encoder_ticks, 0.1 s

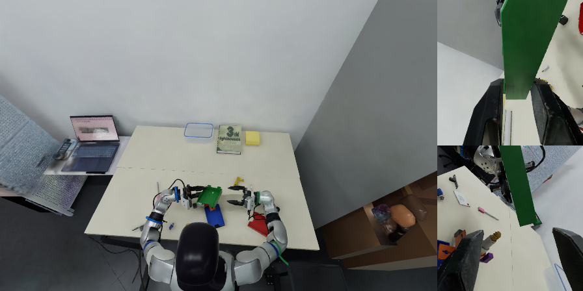R joints -45 -54 39 29 52 -59 70, 294 -90 208, 8 100 0, 69 -5 72, 58. L joints -41 41 -16 10 -10 -39 -55, 312 29 212, 22 -97 -10, -49 -2 -87, 20. Camera -48 -63 1021, 62 3 -79, 2 -100 -2
1533,1432,2492,2381,2641,1376,2846,58,1583,2515,1866,2167,1937,1608,1427,20

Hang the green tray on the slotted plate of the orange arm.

1580,1381,2515,2312,2666,1474,2800,60,1750,2525,1903,1938,2017,1722,1571,0
